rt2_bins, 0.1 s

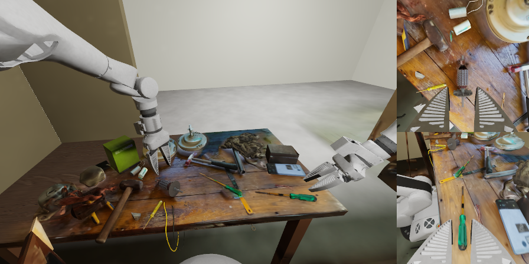R 314 -408 94, 14 60 -79, 97 -23 0, 41. L 408 182 135, -5 -7 -100, 80 -61 0, 59. Base. Camera -120 24 595, 87 0 -49, -3 -100 -4

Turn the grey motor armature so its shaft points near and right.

1 128 128 128 128 128 128 164 128 128 128 128 128 128 127 128 128 128
